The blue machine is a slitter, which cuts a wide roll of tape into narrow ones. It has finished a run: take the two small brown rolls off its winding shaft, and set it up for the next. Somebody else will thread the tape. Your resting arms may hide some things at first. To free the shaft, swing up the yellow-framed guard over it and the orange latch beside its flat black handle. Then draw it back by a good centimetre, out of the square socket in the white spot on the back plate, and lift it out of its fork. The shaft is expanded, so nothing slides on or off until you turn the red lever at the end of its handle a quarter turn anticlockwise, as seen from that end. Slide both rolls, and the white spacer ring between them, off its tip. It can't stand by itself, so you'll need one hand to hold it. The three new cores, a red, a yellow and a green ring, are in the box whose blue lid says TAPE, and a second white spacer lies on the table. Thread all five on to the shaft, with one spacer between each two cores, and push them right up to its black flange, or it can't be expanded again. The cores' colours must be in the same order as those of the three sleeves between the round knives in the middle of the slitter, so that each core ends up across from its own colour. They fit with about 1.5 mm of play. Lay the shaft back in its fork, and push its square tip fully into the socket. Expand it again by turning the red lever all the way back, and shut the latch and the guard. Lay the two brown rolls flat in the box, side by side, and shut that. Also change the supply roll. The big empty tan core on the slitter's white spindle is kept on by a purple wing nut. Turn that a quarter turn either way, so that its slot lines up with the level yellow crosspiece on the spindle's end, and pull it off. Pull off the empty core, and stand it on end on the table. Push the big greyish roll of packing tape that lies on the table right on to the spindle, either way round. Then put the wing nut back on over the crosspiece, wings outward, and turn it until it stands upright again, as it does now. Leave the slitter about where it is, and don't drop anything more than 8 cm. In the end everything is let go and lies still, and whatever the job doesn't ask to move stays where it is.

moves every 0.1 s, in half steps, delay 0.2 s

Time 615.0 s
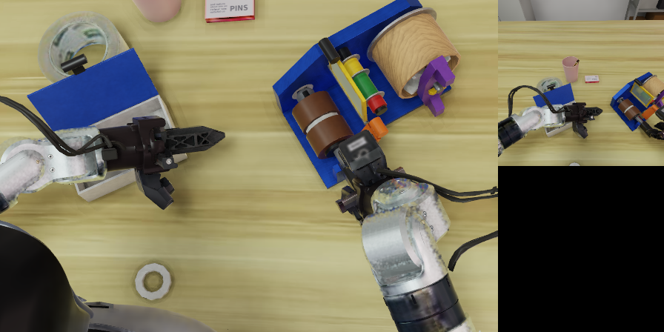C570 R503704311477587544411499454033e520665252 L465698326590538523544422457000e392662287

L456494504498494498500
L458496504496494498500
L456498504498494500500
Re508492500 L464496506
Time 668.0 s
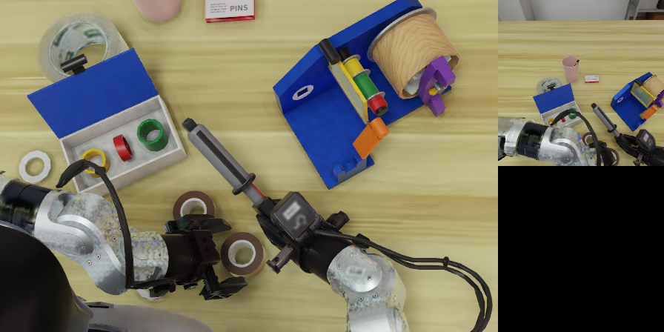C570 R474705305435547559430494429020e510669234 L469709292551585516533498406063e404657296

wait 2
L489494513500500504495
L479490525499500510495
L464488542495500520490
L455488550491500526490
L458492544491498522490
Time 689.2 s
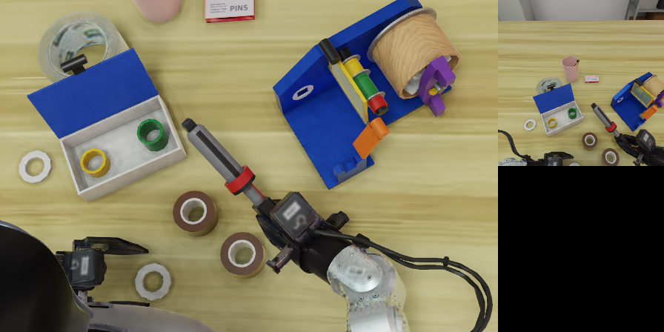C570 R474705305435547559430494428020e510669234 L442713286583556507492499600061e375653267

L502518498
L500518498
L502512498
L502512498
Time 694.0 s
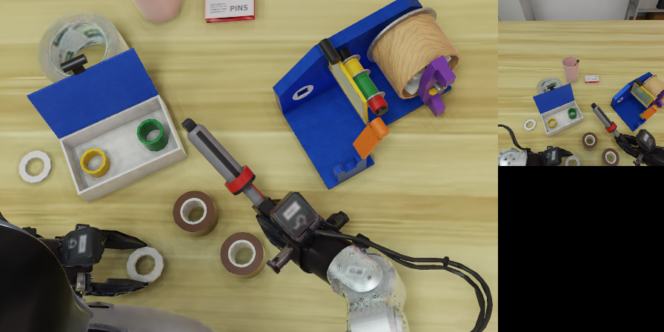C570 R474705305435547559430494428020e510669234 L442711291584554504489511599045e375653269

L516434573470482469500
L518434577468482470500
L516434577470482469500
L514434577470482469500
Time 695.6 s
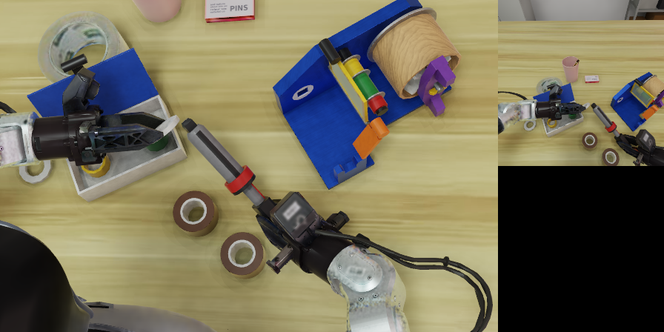C570 R474705305435547559430494428020e510669234 L452687326599514509484579559045e388657287

L517470527501494490500
L517468525501496490500
L513470521503496490500
L507472518508496492500
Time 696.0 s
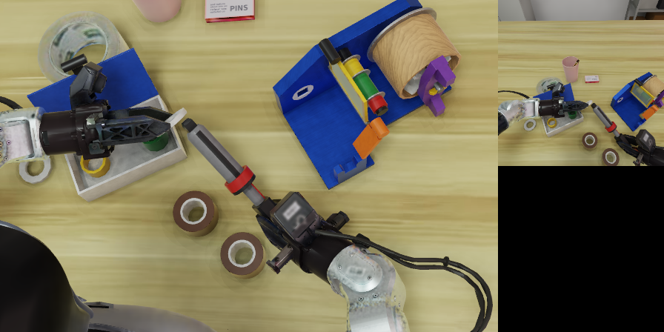C570 R474705305435547559430494428020e510669234 L455686328599512510485582555045e389657288

L507474516510496493500
L507474516510498493500
L505476516510498493500
L505476516510498493500
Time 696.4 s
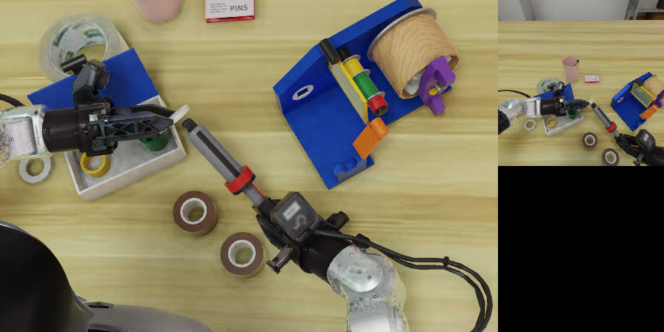C570 R474705305435547559430494428020e510669234 L455686328599511510485583553045e390657289

L505480512508498494500
L504486508506498496500
L502490504
L502494502
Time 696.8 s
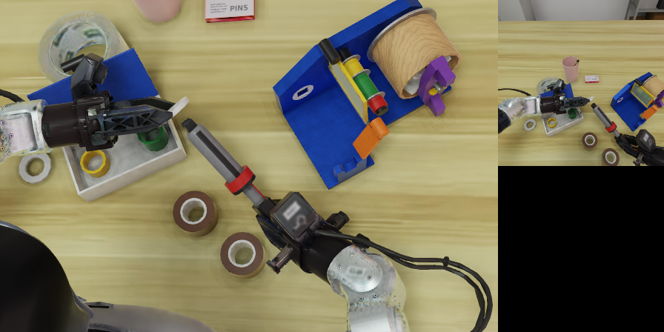C570 R474705305435547559430494428020e510669234 L456684330599509512486582556045e390657289

hold
hold
hold
hold
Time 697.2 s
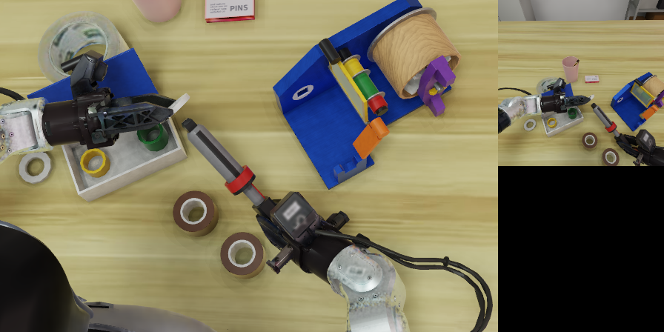C570 R474705305435547559430494428020e510669234 L456682330599508512487581557045e391657289

L506506492
L511512485
L517518479498500500500
L517520477
L519520475
L521522475
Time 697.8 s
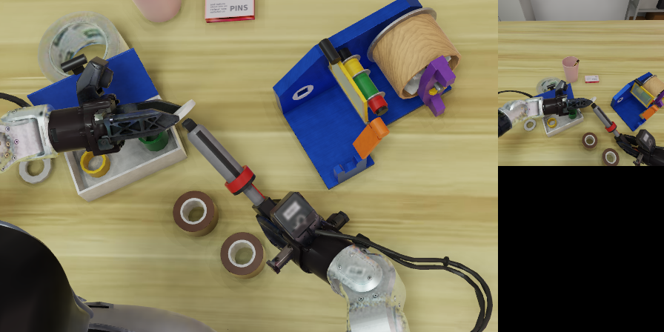C570 R474705305435547559430494428020e510669234 L458684328599508512487581557045e390659288

L525524471
L528530466
L530532462
L530534460
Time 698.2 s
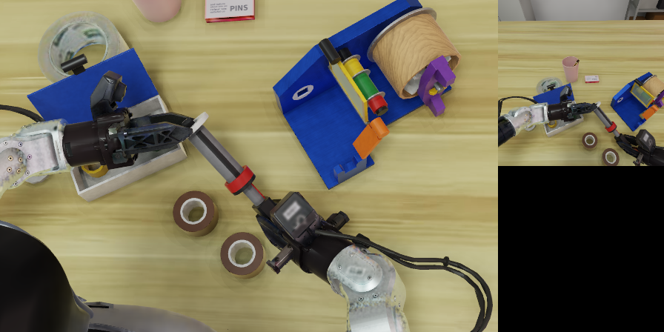C570 R475705305435547559430494429020e510669234 L461686325599507513487582556045e391661286

L528532463
L524528465
L520524469
L515520477
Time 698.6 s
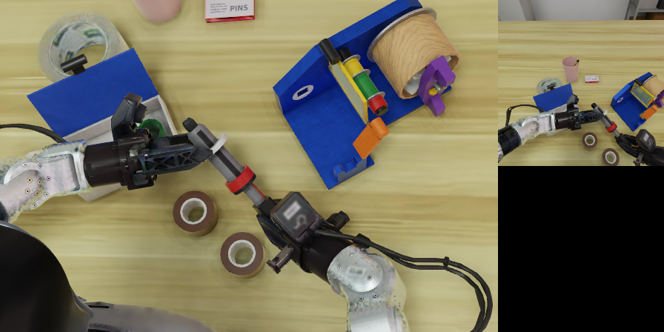C570 R475705306435548559430494429020e510669234 L466691320599507513487582556045e392664284

L513518479
L511518479
L513518477496502504500
L513520477
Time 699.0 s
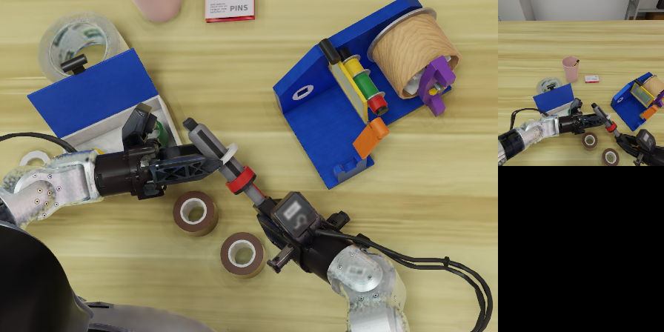C570 R475705306435548560430494429020e510669234 L468692318599507513487582556045e393666283

L515520475e507516486
L513518477e509516486
L507512484
L503508490
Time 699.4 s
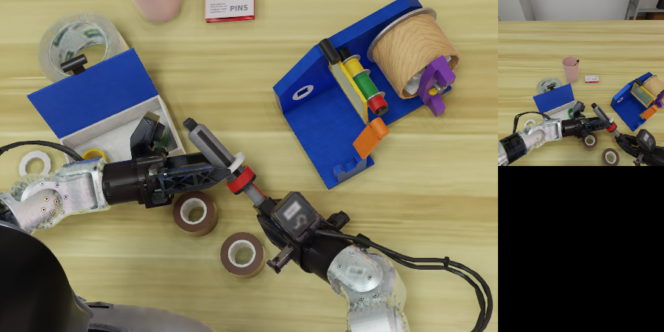C570 R475705305435548559430494429020e510669234 L470694316599508513486582555045e394667282

L503508490
L503508490
L501508490
L501508490
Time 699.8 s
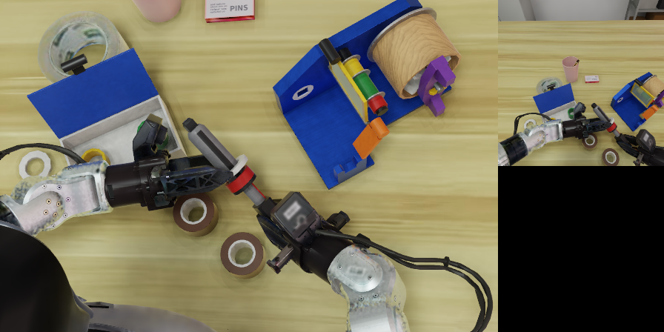C570 R475705305435548559430494429020e510669234 L471695315599508513486582555045e394668281

L502506492
L500504496
hold
hold
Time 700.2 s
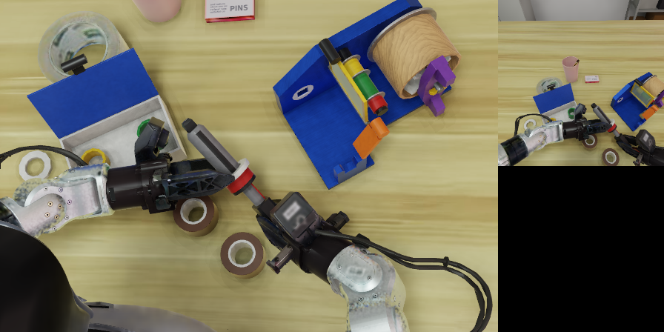C570 R474705305435548559430494429020e510669234 L471695314599508513486582555045e395668281

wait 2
L500502498500502500514
L500502498500502500512
L500498500500500498506
L502496500
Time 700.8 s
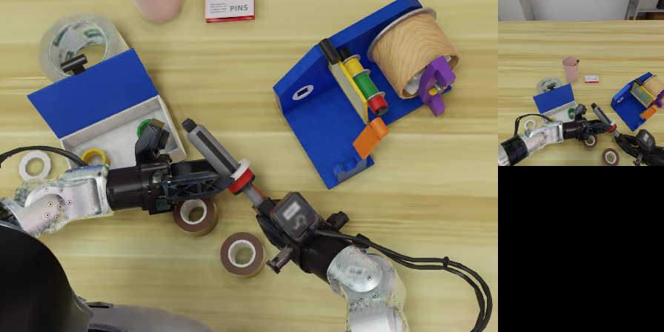C570 R474705305435547559430494428020e510669234 L471696314599509512486582555056e395669281

L502496502
L502496502
L486494503
L470494504
L460490502
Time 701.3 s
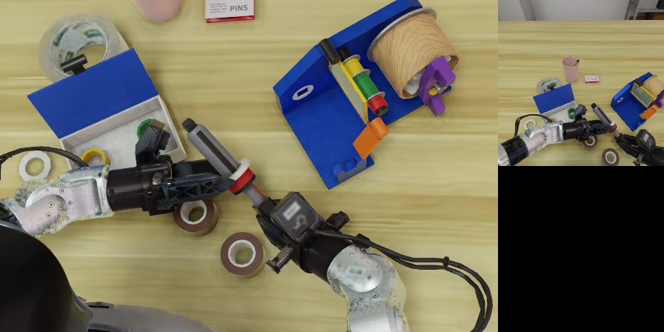C570 R474705305435547559430494429020e510669234 L471696314599509512486582555056e394668281

L458488504
L462488506500500498500
L468488506502500500500
L474494507506500508500
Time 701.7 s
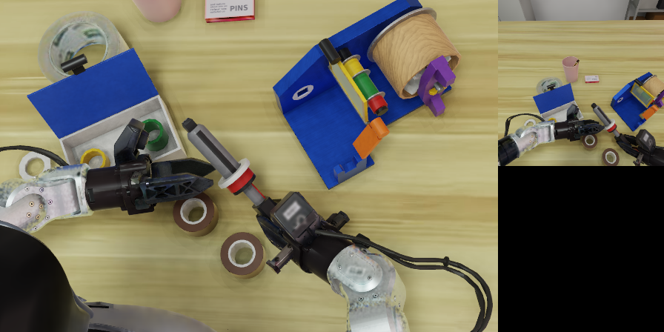C570 R475705305435547559430494429020e510669234 L463695314599509511486582556056e390666280

L479496511511502513500
L481500513515504519500
L479502515519506525500
L475506517522508531500
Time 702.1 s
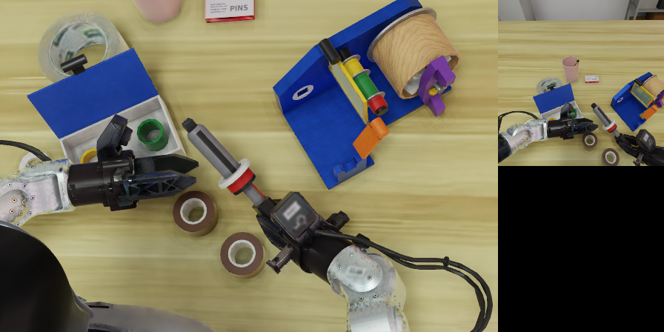C570 R475705305435547559430494429020e510669234 L460694315599513511483579559056e388663280

L471508518524508535500
L469510518526508537500
L469510520528508537500
L469512522528508537500
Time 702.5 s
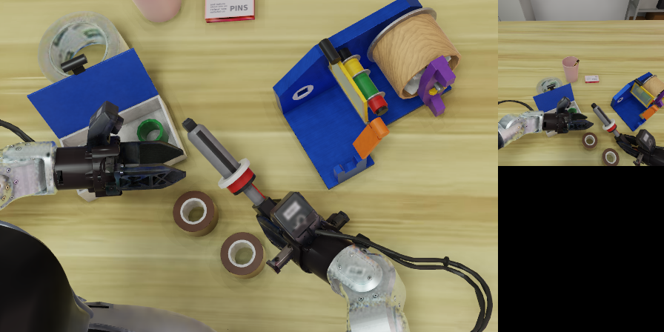C570 R475705305435547559430494429020e510669234 L455695318595529509473566570056e385659282

L467514524528508539500
L463514524528508539500
L463514524528508539500
L461516526528508539500
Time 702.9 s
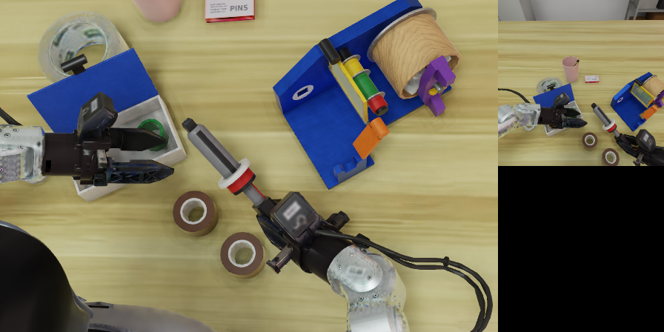C570 R475705305435547559430494429020e510669234 L450698321587548510465547581056e383654284

L461518528528506539500
L460520532528506539500
L463520530526504535500
L469514526519504527500
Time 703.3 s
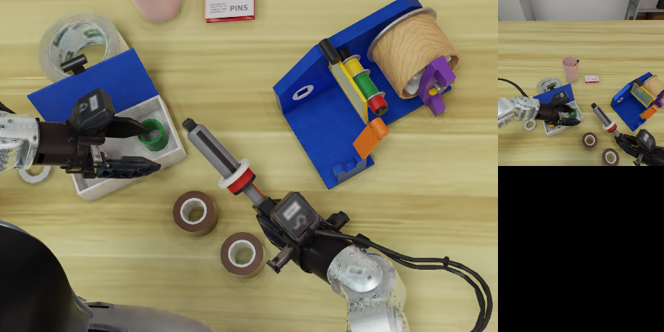C570 R475705305435547559430494429020e510669234 L444701325576564515462525589056e383650286

L473512523515502521500
L475510523513500517500
L477510523511498515500
L481508521511498513500
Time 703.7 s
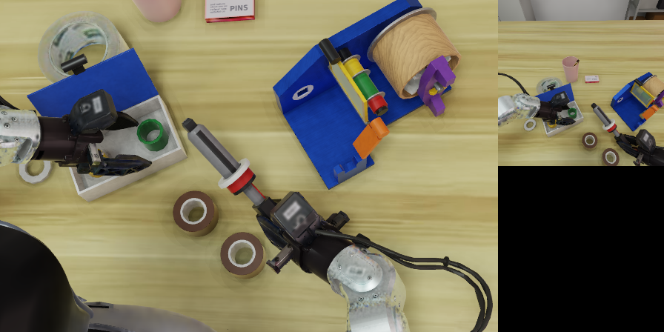C570 R475705305435547559430494429020e510669234 L440704327566572519463510592056e383649287

L483508523511500513500
L483506521511500511500
L483504521511500511500
L487502517508498508500
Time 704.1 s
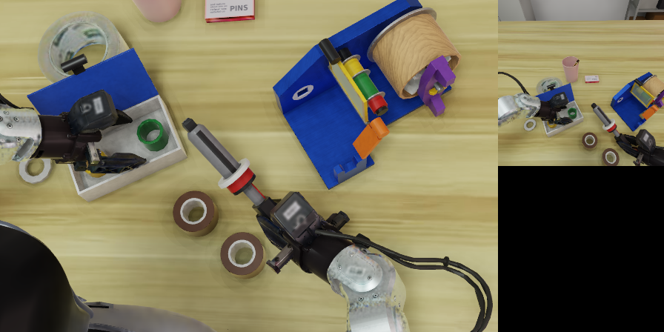C570 R475705305435547559430494429020e510669234 L438707329561576522463503593056e383649287

L491498516506498506500
L495496512
L495496512
L495496510
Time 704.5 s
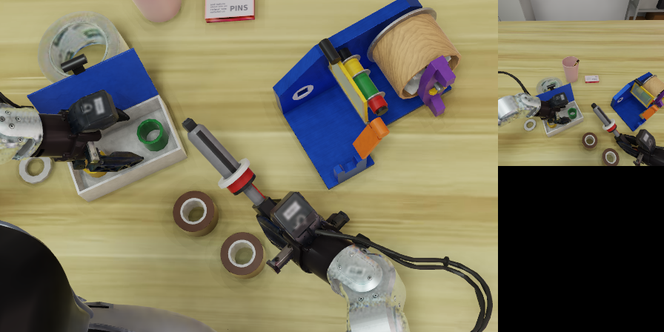C570 R475705305435547559430494429020e510669234 L437708330559578523464500593056e384649288

L495494510
L496494508
L496496506
L496498506
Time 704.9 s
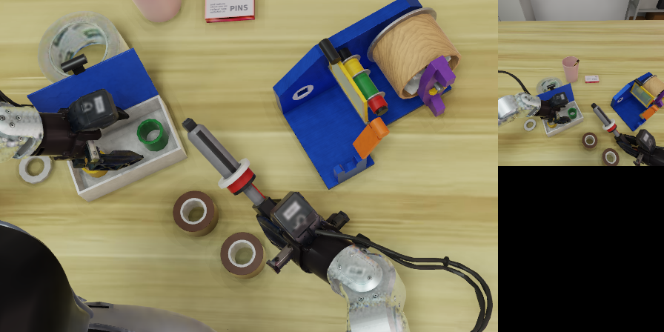C570 R475705305435547559430494429020e510669234 L436708331558578524463499593056e384649288

L498496504
L500496504
L502498502
hold
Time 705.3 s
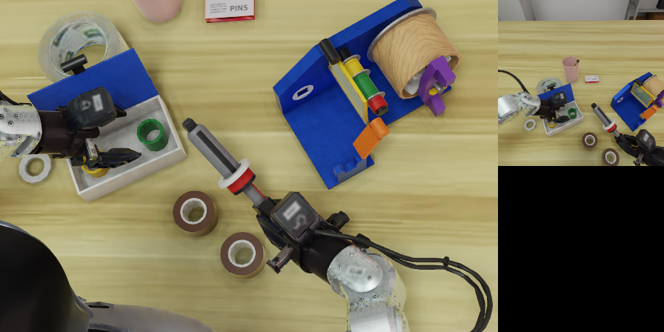C570 R475705305435547559430494429020e510669234 L436708332557578525463498593056e384649288

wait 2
L508508502500500498495
L516516503500500498495
L516520505500500498494
L510524503498500500494
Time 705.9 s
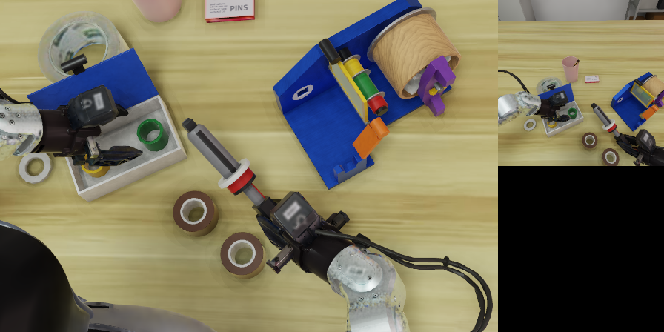C570 R475705305435547559430494429020e510669234 L437708332558577525463498593053e384649288

L506524502498500502494
L504520498498500502495
L504518496
L506518496
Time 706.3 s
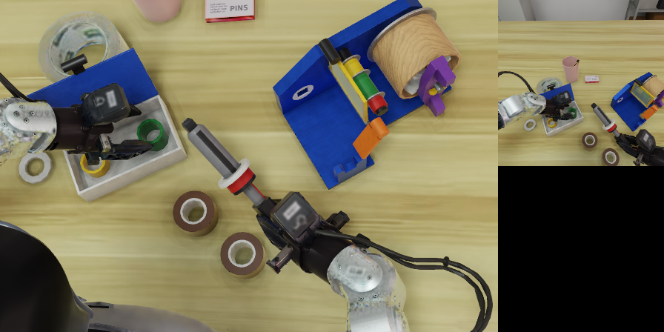C570 R475705305435547559430494429020e510669234 L440710334559577526463497593045e387651290

L508520498
L506520498
L502516496
L498510494
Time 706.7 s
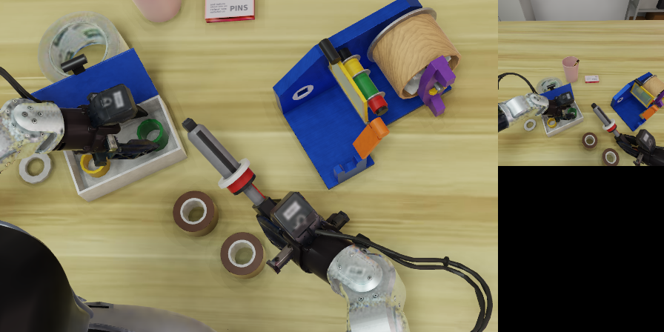C570 R475705305435547559430494429020e510669234 L441712334559577526463498593043e388653290

L498508492
L500508492
L500506494
L500504496
